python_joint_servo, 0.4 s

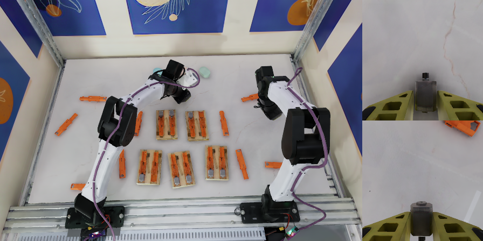R joints 1 104 76 -52 24 66, 369 -373 78, 15 -40 -90, -92 -39 2, 19. L joints -30 142 117 -32 9 24, 513 -25 29, 40 -41 -82, -81 -57 -11, 19. Camera -178 -4 954, 51 0 -86, -3 -100 -2
right.servo_j([0.011, 1.823, 1.325, -0.903, 0.418, 1.146])
right.gripper.move(0.019)
left.servo_j([-0.529, 2.474, 2.049, -0.551, 0.164, 0.428])
left.gripper.move(0.019)

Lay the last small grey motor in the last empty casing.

right.servo_j([0.324, 1.785, 1.336, -0.846, 0.372, 0.929])
right.gripper.move(0.005)
left.servo_j([-0.625, 1.980, 1.504, -0.494, -0.013, 0.098])
left.gripper.move(0.007)
